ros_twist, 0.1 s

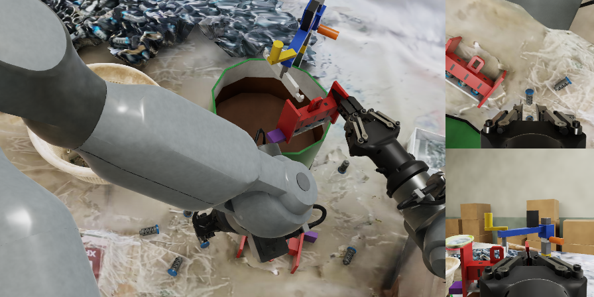R 554 -138 207, 91 42 0, 42 -91 0, 5. L 382 73 50, 27 11 -96, -36 93 1, 23. Camera 9 197 851, 55 -17 -82, -9 -99 14

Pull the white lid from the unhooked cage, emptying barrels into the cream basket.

right_twist: {linear: {x: 0.000, y: 0.000, z: 0.000}, angular: {x: 0.00, y: 0.00, z: 0.00}}
right_gripper: {position: 0.000}
left_twist: {linear: {x: 0.000, y: 0.000, z: 0.000}, angular: {x: 0.00, y: 0.00, z: 0.00}}
left_gripper: {position: 0.024}
